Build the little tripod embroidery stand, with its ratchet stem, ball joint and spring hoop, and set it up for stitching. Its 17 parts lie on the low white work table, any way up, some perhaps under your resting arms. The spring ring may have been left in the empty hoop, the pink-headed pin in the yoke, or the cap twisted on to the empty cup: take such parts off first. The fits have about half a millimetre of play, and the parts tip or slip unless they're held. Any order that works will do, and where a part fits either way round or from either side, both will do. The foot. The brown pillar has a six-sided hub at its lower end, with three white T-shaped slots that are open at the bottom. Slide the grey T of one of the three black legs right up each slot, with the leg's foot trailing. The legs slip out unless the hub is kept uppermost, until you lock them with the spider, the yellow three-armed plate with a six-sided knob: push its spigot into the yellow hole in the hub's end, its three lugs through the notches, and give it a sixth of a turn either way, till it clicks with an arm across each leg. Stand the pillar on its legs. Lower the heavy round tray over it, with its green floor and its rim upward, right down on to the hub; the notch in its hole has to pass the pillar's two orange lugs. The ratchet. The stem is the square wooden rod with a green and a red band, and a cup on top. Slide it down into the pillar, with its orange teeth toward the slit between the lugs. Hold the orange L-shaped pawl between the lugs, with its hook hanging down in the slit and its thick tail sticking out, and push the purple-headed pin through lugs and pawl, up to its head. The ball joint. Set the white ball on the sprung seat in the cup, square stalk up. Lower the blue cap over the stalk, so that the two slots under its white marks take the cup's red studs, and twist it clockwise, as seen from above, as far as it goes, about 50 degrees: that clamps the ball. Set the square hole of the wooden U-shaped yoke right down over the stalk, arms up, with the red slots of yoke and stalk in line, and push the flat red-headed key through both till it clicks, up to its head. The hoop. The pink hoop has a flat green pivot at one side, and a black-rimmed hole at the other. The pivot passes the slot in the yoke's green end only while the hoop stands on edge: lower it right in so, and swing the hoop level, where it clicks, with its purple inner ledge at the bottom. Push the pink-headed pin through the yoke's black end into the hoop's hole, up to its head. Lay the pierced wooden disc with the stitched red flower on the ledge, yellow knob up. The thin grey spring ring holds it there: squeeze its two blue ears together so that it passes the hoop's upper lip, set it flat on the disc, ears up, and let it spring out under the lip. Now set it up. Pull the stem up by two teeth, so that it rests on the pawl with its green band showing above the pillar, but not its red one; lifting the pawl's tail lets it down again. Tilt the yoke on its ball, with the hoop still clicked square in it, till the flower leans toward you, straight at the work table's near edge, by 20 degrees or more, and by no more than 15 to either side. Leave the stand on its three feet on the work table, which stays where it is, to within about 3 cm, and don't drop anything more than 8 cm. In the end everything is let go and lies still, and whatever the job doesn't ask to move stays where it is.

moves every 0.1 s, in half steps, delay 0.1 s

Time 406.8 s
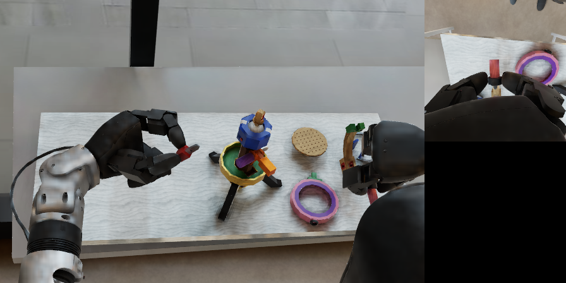C551 R580665367502600504401503485018e609623328 L506641356587474459540488591010e474646304

R479464508480536504490
R473466508487540507490
R471468507493542507490
R469470505497544508490
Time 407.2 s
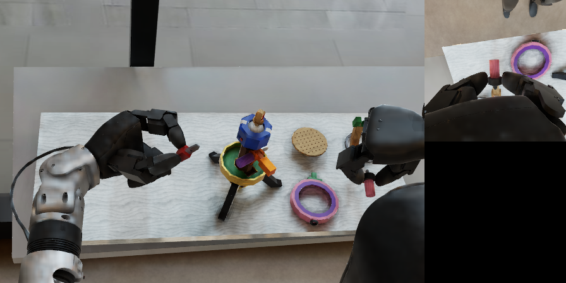C551 R578661368503600493400504508018e611622326 L506641356587474459540488591010e474646304

R467470507501544508490
R469470507503544506490
R471472509503544506490
R481478508504530504490
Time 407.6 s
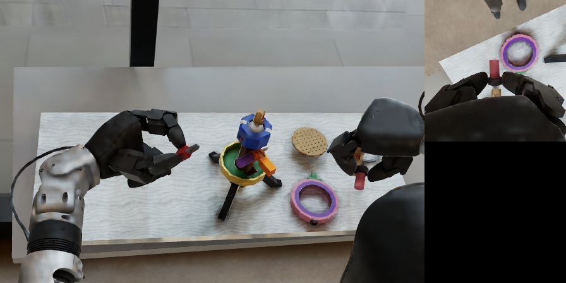C551 R574658369500600492406502534018e615621322 L506641356587474459540488591010e474646304

R489486507502514504490
R497490506
R499490506
R497490506
